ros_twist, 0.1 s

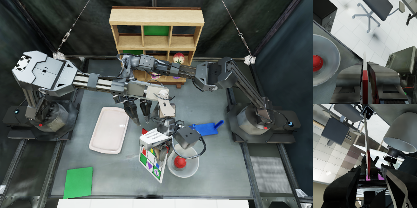R -73 33 221, -87 -23 -43, 44 -75 -49, 31. L -204 -33 205, -76 -2 -65, -44 74 50, 5. Camera -259 -7 723, 46 -1 -89, 1 -100 2

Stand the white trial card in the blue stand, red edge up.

right_twist: {linear: {x: 0.000, y: 0.000, z: 0.000}, angular: {x: 0.00, y: 0.00, z: 0.00}}
right_gripper: {position: 0.030}
left_twist: {linear: {x: 0.002, y: 0.001, z: -0.010}, angular: {x: 0.01, y: 0.01, z: 0.03}}
left_gripper: {position: 0.000}
